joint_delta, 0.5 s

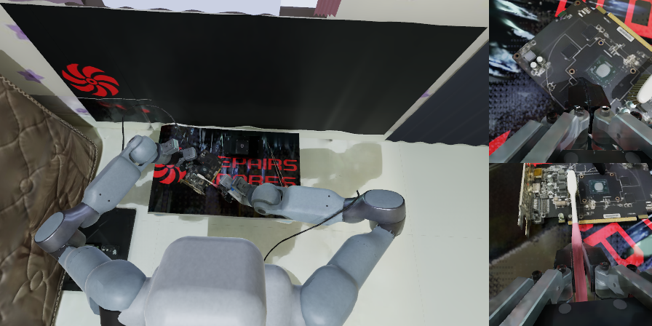R joints 3 50 -76 110 72 -23 16, 402 67 26, 32 60 -73, 88 -47 0, 11. L joints 24 -40 22 -86 -16 28 56, 499 155 14, 16 -55 -82, -96 -28 0, 0. Camera 54 -39 1216, 36 1 -93, 5 -100 1

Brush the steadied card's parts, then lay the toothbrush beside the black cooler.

R524558497465546481513489 L486505525503483498488500
